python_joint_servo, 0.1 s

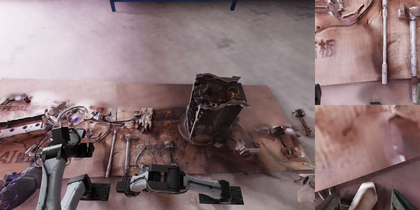R joints 87 150 91 -38 27 104, 96 65 17, 44 -13 -89, -27 -96 1, 53. L joints 16 45 40 -61 7 15, 178 359 295, 42 0 -91, 0 -100 0, 98. Camera -131 -46 1134, 57 3 -82, 3 -100 -2
right.servo_j([1.518, 2.625, 1.593, -0.663, 0.464, 1.813])
right.gripper.move(0.053)
left.servo_j([0.279, 0.780, 0.703, -1.073, 0.121, 0.256])
left.gripper.move(0.098)

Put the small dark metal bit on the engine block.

right.servo_j([1.518, 2.625, 1.593, -0.661, 0.464, 1.812])
right.gripper.move(0.048)
